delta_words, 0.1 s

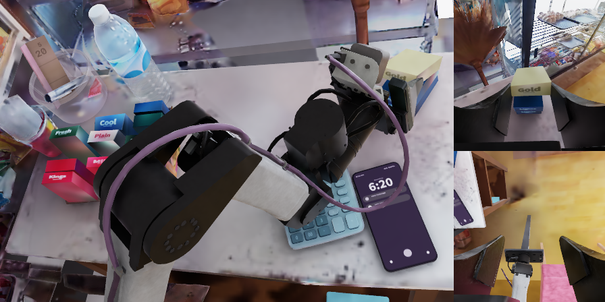R 394 386 219, 6 89 46, 99 2 -16, 87. L 85 605 429, 62 -3 78, 78 -9 -62, 57. Camera 699, -24 84 48, 96 27 0

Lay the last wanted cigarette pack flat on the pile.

R right 0 L down 19 near 5 tipnear 2 tipleft 2 close 2
